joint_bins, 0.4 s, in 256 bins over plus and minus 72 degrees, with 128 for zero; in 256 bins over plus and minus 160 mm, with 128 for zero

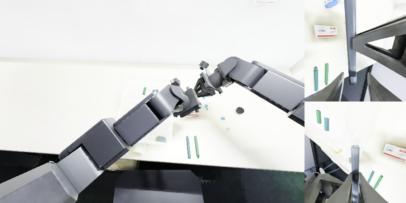R joints -40 39 58 -87 -96 -18 67, 529 -140 179, -9 60 -79, 14 -78 -61, 11. L joints 24 -2 -52 95 82 54 -42, 469 -139 179, 14 -73 -67, 11 -66 74, 40. Torso joints 25. Base. Camera 219 25 645, 52 1 -86, 0 -100 -1

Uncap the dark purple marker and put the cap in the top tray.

128 128 128 128 128 128 128 0 128 128 128 127 128 128 128 105 128 128 128 128
